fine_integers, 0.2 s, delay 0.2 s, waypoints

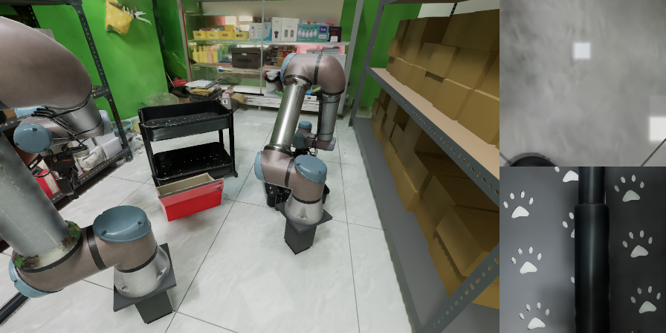R 427 -621 64, 0 0 -100, -50 -87 0, 46. L 360 476 321, 0 -1 -100, -100 0 0, 87. Camera -499 191 835, 76 -38 -53, -44 -90 0
42695,-62051,6418,-30335,8141,-42,4611,35971,47635,32074,22174,-22187,56,8697

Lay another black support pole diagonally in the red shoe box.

41953,-61644,3285,-30300,8228,-22,4945,35965,47621,32060,22219,-22185,54,8751
